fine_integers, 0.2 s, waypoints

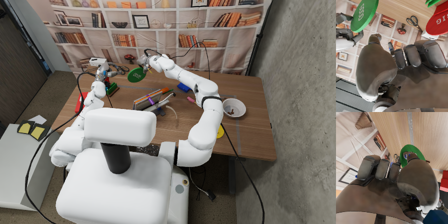R 707 124 236, 29 -4 -96, -84 -49 -23, 5, tips -57 -159 226, -55 -170 226, -31 -148 132, -10 -150 128, 9 -157 121. L 654 271 274, 58 -49 -65, 71 70 11, 29, tips -59 151 217, -59 191 218, -28 156 122, -8 158 118, 12 163 109. Camera -287 -155 1106, 61 7 -79, 11 -99 0
70702,12445,23574,-25841,15189,-4100,519,-5742,-15884,22560,-5460,-17040,22562,-3091,-14791,13229,-985,-14961,12843,927,-15670,12093,65375,27077,27356,9429,20994,-2876,2948,-5917,15055,21740,-5857,19058,21840,-2834,15586,12171,-793,15841,11802,1223,16298,10872

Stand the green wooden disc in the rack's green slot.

70940,13609,23703,-25798,15298,-4109,0,-5751,-15855,22576,-5471,-17064,22573,-3091,-14791,13229,-988,-14966,12837,927,-15670,12092,64012,24156,28347,10088,20252,-3229,3243,-5916,15056,21740,-5852,19045,21837,-2837,15591,12162,-793,15842,11801,1223,16298,10871
